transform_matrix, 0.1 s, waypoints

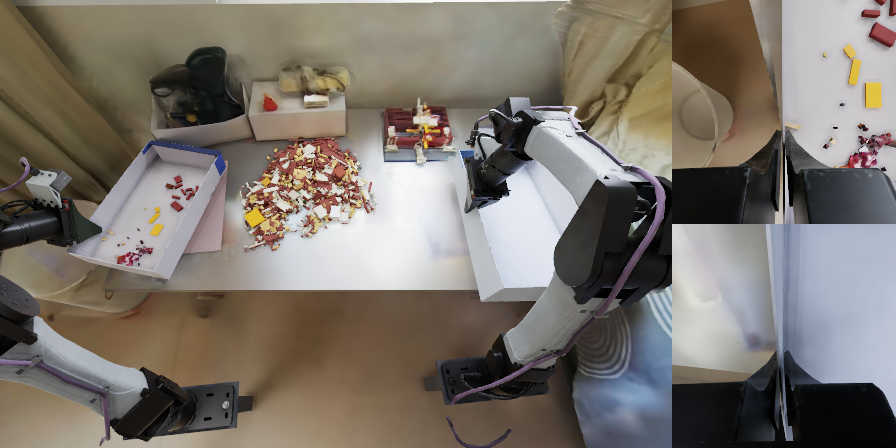R 355 -338 91, 17 12 -98, -7 -99 -14, 4. L 388 536 81, 65 -31 -69, -33 -94 11, 4. Camera -1 2 719, 48 -4 -88, -9 -100 -1
right matrix: 0.984 -0.073 0.165 0.355 -0.094 -0.988 0.124 -0.338 0.154 -0.137 -0.978 0.091; gripper: 0.004
left matrix: 0.686 -0.326 0.650 0.388 -0.154 -0.939 -0.308 0.536 0.711 0.112 -0.694 0.081; gripper: 0.004

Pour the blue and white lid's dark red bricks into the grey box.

right matrix: 0.988 -0.046 0.150 0.354 -0.061 -0.994 0.094 -0.350 0.145 -0.102 -0.984 0.045; gripper: 0.000
left matrix: 0.714 -0.314 0.626 0.378 -0.152 -0.942 -0.298 0.537 0.684 0.117 -0.720 0.042; gripper: 0.000
